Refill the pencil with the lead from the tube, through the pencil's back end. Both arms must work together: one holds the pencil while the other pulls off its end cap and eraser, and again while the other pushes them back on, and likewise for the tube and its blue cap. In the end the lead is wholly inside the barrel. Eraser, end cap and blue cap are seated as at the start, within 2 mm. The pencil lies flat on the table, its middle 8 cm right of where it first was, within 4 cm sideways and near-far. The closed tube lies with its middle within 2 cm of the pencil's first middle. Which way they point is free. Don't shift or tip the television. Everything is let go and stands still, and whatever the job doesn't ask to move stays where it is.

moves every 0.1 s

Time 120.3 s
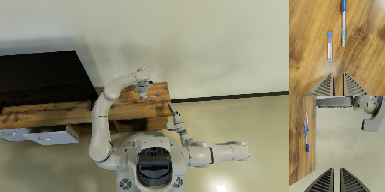C558 R545785412466500594500400500013e630732297 L491795431499600507548507412018e460670368

L501492503
L500494500
L499496499
L500497499e502490497
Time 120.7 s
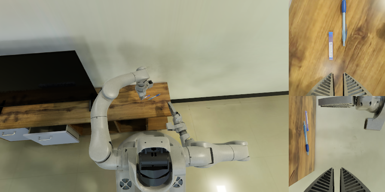C558 R545785412466500594500400500013e630732297 L490794430499600508547507412018e459667367

L500498499e504492497
L504495505
L504498503
L504499502
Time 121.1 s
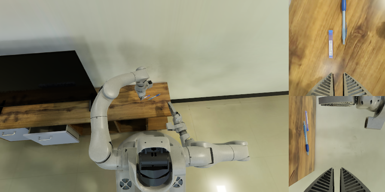C558 R545785412466500594500400500013e630732297 L489793430499600508547508412018e459666367

L503499502
L503499502
L502499501
hold
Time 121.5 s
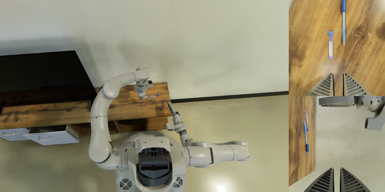C558 R545785412466500594500400500013e630732297 L490793430499600509547508412018e460665367

hold
hold
hold
hold
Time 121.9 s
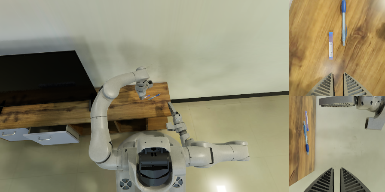C558 R545785412466500594500400500013e630732297 L490793430499600509547508412018e460665367

hold
hold
hold
hold
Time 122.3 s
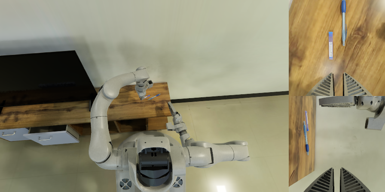C558 R545785412466500594500400500013e630732297 L490793430499600509547508412018e459665367

hold
hold
hold
hold
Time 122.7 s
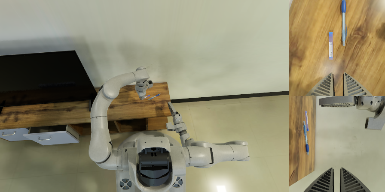C558 R545785412466500594500400500013e630732297 L490793430499600509547508412018e459665367

done
